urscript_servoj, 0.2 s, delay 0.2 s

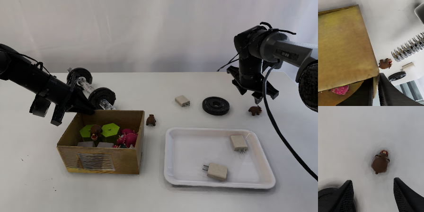R joints 8 139 -120 -20 63 72, 546 -302 81, 29 -34 -89, -83 -56 -6, 49. L joints -1 126 -93 -52 67 -55, 458 183 95, 17 -66 -73, 96 -5 27, 6. Camera -8 -16 457, 80 1 -60, 0 -100 -1
servoj([0.1314, 2.4299, -2.0944, -0.3473, 1.0917, 1.2573]) # right
rq_move(130) # right
servoj([-0.0096, 2.1961, -1.6184, -0.9045, 1.1741, -0.9624]) # left
rq_move(240) # left

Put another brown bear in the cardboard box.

servoj([0.1000, 2.4680, -2.1775, -0.3310, 1.1582, 1.2447]) # right
rq_move(126) # right
rq_move(252) # left
